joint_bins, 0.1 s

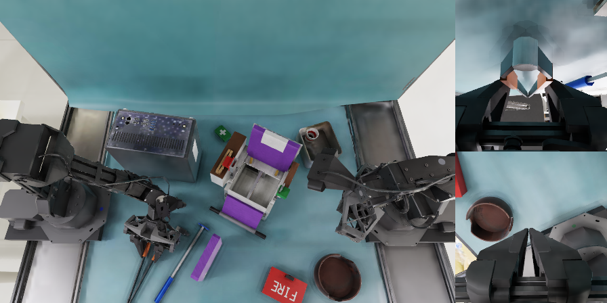R joints 12 -25 25 1 90 37, -49 -245 247, 0 1 -100, 89 -46 0, 0. L joints 1 13 49 -51 56 -28, -132 240 20, -63 19 -75, -34 -94 4, 36. Camera -189 14 860, 42 1 -91, 1 -100 0

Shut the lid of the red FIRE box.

128 128 128 128 128 128 0 128 128 128 128 128 128 236
